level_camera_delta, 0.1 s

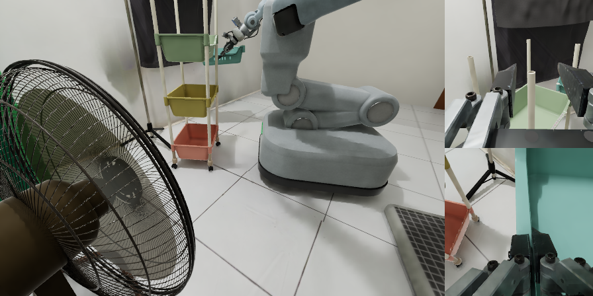R -21 114 1428, -69 72 -4, -16 -10 98, 3. L 3 -291 772, -50 -2 87, 87 0 50, 40. Camera 657, 0 50 87, 100 0 0

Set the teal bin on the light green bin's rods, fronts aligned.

R485427484502490503497 L500500500500501499501
